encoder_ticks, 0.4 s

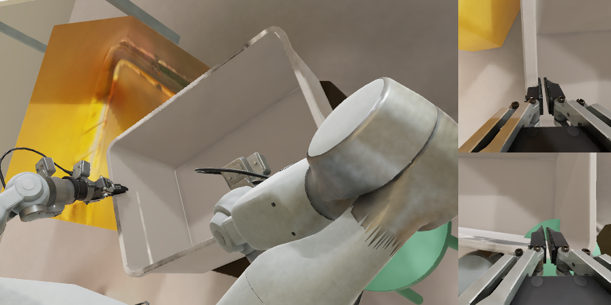R joints 27 58 -104 123 112 -2 46, 350 -6 -166, 37 29 -88, 62 -78 0, 8. L joints 139 -8 -63 -101 -123 21 -26, 278 533 -234, 21 3 -98, 56 -83 9, 5. Camera 198 -528 710, 17 61 -78, 23 -79 -57
2357,2713,864,3445,3317,2027,2571,8,3629,1959,1326,904,649,2286,1752,5

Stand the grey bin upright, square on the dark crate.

2269,2704,806,3480,3175,2115,2629,0,3629,1959,1326,904,649,2286,1752,0
